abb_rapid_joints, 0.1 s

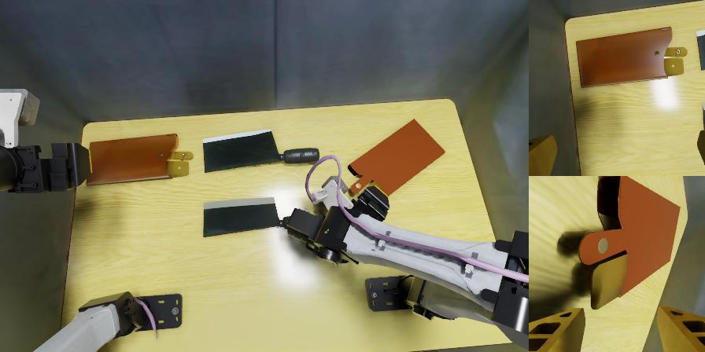R joints 58 93 44 -62 51 27, 202 -225 65, 54 -59 -60, 39 -45 80, 48. L joints 8 75 93 -83 3 11, 264 339 283, 42 1 -91, -5 -100 -3, 91. Camera 94 17 697, 28 -2 -96, -7 -100 0
T_ROB_R: MoveAbsJ [58.5,92.9,44.5,-61.9,50.6,26.6], vmax, fine, tool0;
T_ROB_R: g_MoveTo 47.9;
T_ROB_L: MoveAbsJ [8.1,75.0,93.1,-83.4,2.8,10.8], vmax, fine, tool0;
T_ROB_L: g_MoveTo 91.0;

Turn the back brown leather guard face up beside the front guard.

T_ROB_R: MoveAbsJ [59.5,94.9,42.9,-61.1,52.9,28.3], vmax, fine, tool0;
T_ROB_R: g_MoveTo 47.8;
T_ROB_L: MoveAbsJ [11.1,76.5,95.9,-82.5,5.1,10.9], vmax, fine, tool0;
T_ROB_L: g_MoveTo 92.2;
